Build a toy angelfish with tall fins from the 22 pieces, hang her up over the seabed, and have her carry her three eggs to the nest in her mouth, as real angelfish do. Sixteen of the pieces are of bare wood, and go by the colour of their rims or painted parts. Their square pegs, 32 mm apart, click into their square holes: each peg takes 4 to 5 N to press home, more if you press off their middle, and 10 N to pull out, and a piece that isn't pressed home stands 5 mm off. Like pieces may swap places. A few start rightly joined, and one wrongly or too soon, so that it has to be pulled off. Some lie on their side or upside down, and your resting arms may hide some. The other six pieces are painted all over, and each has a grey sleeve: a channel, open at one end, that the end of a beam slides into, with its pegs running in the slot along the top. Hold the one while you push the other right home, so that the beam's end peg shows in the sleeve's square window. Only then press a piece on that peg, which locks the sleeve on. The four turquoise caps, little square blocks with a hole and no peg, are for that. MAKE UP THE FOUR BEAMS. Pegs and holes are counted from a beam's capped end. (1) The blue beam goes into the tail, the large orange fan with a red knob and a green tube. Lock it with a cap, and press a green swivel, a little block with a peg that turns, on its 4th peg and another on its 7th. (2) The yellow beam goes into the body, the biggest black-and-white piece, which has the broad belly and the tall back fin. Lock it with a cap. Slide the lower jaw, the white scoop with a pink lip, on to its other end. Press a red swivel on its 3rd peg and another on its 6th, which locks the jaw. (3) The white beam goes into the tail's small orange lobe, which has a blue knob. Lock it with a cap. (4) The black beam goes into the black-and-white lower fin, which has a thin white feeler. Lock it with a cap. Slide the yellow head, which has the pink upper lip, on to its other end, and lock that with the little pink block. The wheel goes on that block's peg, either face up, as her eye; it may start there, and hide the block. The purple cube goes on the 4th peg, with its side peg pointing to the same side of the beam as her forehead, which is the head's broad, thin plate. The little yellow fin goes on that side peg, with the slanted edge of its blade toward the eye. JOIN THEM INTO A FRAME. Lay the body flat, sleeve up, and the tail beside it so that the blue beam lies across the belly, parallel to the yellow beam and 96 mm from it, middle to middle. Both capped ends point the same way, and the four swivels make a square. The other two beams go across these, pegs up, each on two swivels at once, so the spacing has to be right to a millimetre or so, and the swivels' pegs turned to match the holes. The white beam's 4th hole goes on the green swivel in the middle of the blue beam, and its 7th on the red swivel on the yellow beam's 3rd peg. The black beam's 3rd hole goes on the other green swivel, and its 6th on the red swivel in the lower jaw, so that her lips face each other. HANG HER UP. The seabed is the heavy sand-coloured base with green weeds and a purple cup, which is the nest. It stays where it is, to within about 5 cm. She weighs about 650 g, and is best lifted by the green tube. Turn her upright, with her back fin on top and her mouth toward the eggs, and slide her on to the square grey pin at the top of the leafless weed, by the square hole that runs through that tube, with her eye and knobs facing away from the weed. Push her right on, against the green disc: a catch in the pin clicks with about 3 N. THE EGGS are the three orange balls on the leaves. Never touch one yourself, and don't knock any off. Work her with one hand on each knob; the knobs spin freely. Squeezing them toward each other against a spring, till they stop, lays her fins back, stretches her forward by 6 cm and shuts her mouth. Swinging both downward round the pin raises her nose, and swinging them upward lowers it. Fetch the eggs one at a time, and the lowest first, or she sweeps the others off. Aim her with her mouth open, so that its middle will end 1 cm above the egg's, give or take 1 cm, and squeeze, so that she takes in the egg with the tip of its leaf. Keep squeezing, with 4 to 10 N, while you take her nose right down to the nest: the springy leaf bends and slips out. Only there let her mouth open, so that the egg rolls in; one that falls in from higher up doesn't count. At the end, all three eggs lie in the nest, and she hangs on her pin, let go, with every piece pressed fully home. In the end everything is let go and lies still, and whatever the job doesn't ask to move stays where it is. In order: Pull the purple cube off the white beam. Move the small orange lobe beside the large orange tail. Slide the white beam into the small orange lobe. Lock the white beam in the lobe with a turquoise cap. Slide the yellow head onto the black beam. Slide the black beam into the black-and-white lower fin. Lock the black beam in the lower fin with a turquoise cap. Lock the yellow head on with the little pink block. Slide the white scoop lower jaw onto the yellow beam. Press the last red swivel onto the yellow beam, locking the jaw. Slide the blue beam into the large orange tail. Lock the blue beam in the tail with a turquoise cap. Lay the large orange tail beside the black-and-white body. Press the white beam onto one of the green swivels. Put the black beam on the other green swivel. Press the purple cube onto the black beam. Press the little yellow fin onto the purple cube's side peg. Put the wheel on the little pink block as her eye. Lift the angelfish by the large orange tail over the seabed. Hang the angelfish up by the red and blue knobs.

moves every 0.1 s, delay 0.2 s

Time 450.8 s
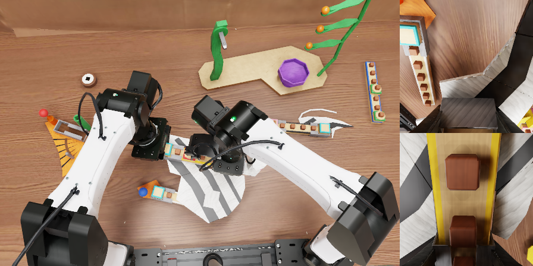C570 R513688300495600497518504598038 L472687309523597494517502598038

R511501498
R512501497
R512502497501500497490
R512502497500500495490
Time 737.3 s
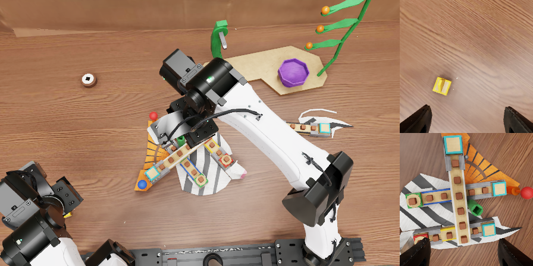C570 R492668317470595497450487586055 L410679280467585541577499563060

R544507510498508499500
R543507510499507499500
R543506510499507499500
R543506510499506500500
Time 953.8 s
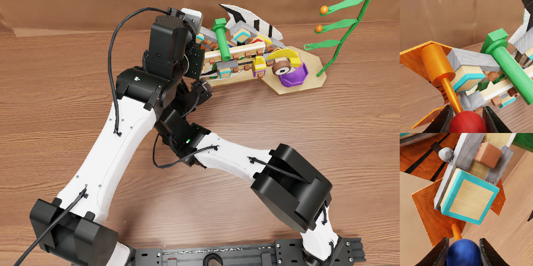C570 R478674359499517598551585486025 L490646361524556580596500472026

R503503500 L501497494
R503503500 L501497494
R503503500 L501497494
R503503500 L501497494
R503503500 L501497494
R503503500 L501497494
R502504499 L501497494
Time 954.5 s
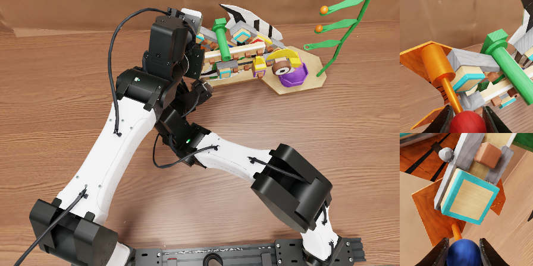C570 R478674359498517598551585486025 L490646361524555580596500472026

R502504499 L501497494
R502504500 L501497494
R502504500 L501497494
R502504500 L501497494
R501504499 L501497494
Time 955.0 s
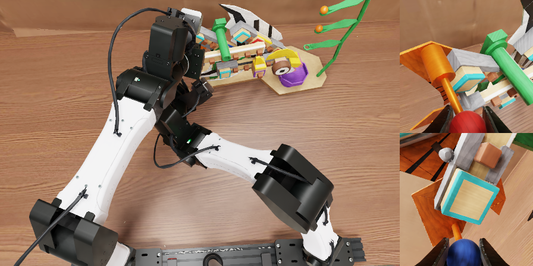C570 R478674359498517598551585486025 L490646361524555580596500472026

R501504499 L501497495
R501503500 L501497495
R502503500 L501496495
R501502500 L501496495
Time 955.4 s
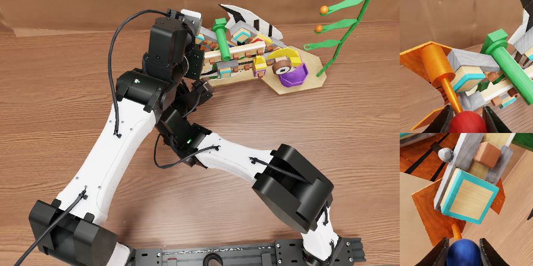C570 R478674359498518598551585486025 L490646361524555580596500472026

R500497500 L502495496499501500500
R499491500 L503493496498501500500
R498486500 L504491497498501501500
R497481501 L505488499498501500500
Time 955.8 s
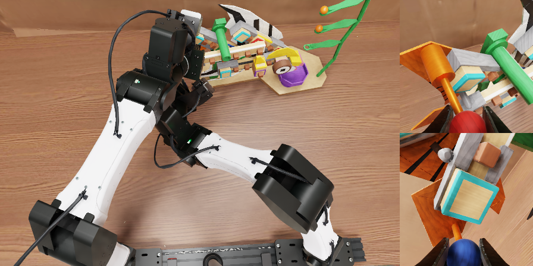C570 R478675359498519598552584485025 L490646360524555580596500472026

R497481502 L504488500
R497480503503502502500 L504488500499500500500
R498479503503502502500 L504489500499500500500
R498478503503502502500 L504488500499500500500
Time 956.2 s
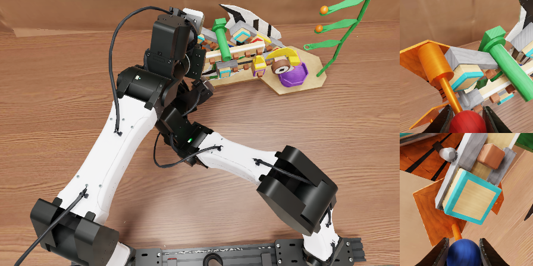C570 R478673358497520598553584485025 L491646360523558578596500471026

R498476503503502502500 L504488500498500500500
R498477503503502502500 L504488500
R498478503503502502500 L504488500
R499481503504502503500 L503490500
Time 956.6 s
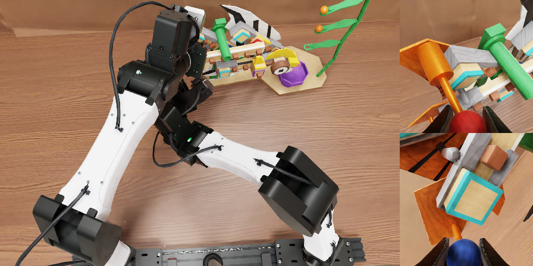C570 R478672358496521598554583484025 L491645360522561576596501471026

R500484503504503503500 L502492499
R500484503504503503500 L502492499
R500484503504503503500 L502493498
R500484503504503503500 L502493498
R500484503504503503500 L501493499
R500484503504503502500 L501493498
R500484503504502502500 L502493498
R500485503503502502500 L502493498
R500486503503502502500 L502493498
